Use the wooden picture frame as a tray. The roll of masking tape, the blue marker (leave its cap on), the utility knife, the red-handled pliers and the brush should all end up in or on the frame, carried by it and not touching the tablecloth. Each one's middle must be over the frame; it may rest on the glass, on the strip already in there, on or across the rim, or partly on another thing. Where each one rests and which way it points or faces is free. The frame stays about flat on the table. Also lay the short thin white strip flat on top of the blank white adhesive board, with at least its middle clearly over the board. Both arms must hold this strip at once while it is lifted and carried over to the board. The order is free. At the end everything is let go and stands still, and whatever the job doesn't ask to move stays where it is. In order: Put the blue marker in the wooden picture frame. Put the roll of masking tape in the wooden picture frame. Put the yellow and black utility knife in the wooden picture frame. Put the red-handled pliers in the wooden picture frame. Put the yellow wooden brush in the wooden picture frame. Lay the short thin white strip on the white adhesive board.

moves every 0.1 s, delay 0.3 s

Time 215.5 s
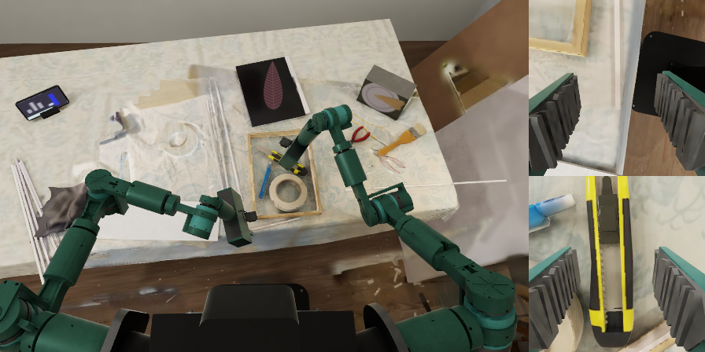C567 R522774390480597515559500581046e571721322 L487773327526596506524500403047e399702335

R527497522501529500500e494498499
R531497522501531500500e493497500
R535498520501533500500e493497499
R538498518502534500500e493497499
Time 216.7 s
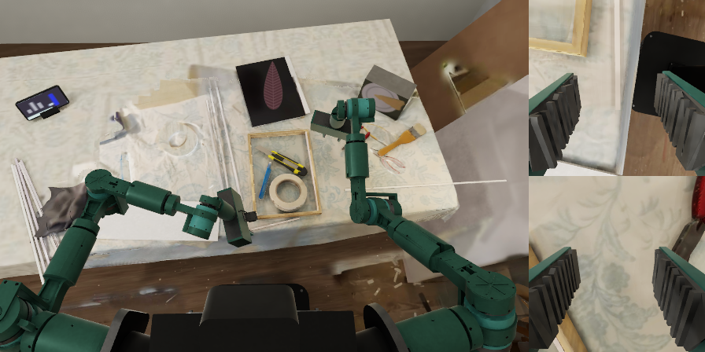C567 R564773409515595528589499455046e563717322 L487773327526596506524500403047e399702335

R522503496501517499500e497497501
R516502496501512499500e498498501
R510500498501507499500e499499500
R503501498e499500500
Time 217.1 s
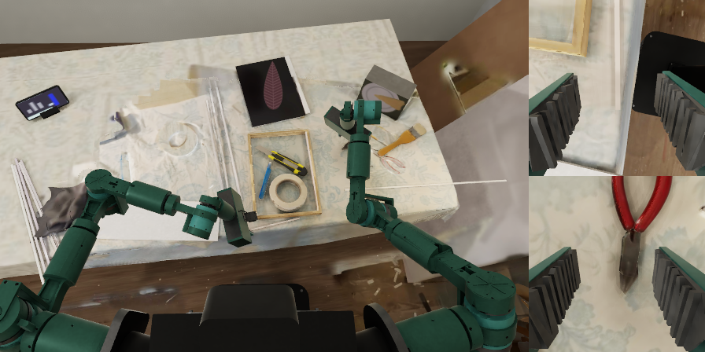C567 R576774408525594524571499429046e562717321 L487773327526596506524500403047e399702335

hold
hold
hold
hold
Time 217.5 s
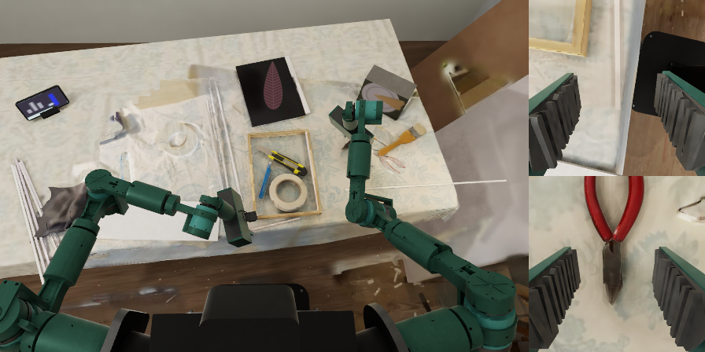C567 R578775407527593523567499425046e561716321 L487773327526596506524500403047e399702335

R500504500500500500491
R500508501500500500491
R500509500500500500495
R500507500
R499507500e509505501
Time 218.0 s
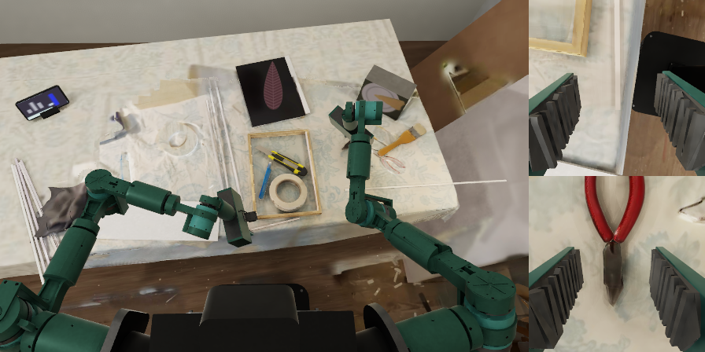C567 R578776407527593523566499425039e561717321 L487773327526596506524500403047e399702335

R499506500e510505502
R501505500
R501505500
R500505500
